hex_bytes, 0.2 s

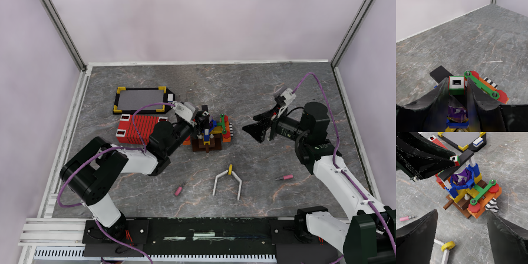R 147 739 464, -80 17 58, 60 28 75, 59. L -3 787 529, 65 -4 76, 76 0 -65, 20. Camera 956, -3 86 50, 100 3 0

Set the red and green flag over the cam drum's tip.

8008008008008008004B18078007FE800800800EF3
